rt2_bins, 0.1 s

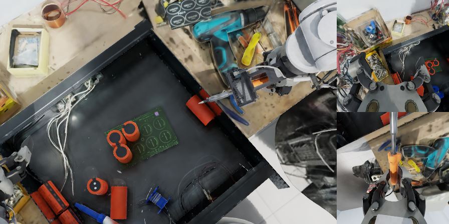R 376 -303 127, 9 19 -98, 99 -10 7, 20. L 463 238 217, 81 -14 -57, -15 -99 3, 121. Camera 228 -3 920, 22 -10 -97, -44 -90 0

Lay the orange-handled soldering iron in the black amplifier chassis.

0 132 138 128 128 129 131 255 128 128 128 128 128 128 0
